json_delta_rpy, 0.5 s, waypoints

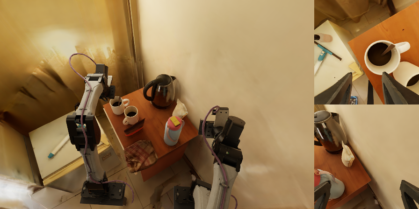R 273 -267 309, 82 3 -57, 2 -100 -2, 90. L 472 268 180, 32 7 -94, 8 -100 -5, 39. Camera -96 -27 1000, 54 1 -84, 5 -100 2

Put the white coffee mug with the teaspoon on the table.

{"right": {"position": {"x": 0.0, "y": 0.1, "z": 0.2}}, "left": {"position": {"x": -2.3, "y": 1.1, "z": 2.4}, "rotation": {"roll": 0.2, "pitch": 0.1, "yaw": 0.3}, "grip": 0.45}}
